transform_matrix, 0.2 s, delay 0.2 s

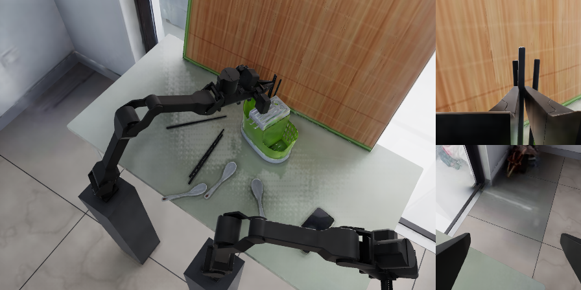R 188 -649 251, 30 -68 -67, -92 -40 0, 86. L 561 -72 230, 87 -47 -16, -47 -88 3, 4. Camera -211 -385 1183, 43 29 -86, 56 -83 0
right matrix: 0.268 -0.915 0.301 0.188 -0.616 -0.402 -0.677 -0.649 0.741 -0.004 -0.671 0.251; gripper: 0.086
left matrix: 0.154 -0.472 0.868 0.561 -0.044 -0.881 -0.471 -0.072 0.987 0.034 -0.156 0.230; gripper: 0.004

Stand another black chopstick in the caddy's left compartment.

right matrix: 0.267 -0.916 0.301 0.188 -0.616 -0.402 -0.678 -0.648 0.741 -0.004 -0.671 0.251
left matrix: 0.152 -0.472 0.868 0.561 -0.043 -0.881 -0.471 -0.072 0.987 0.034 -0.154 0.220; gripper: 0.000
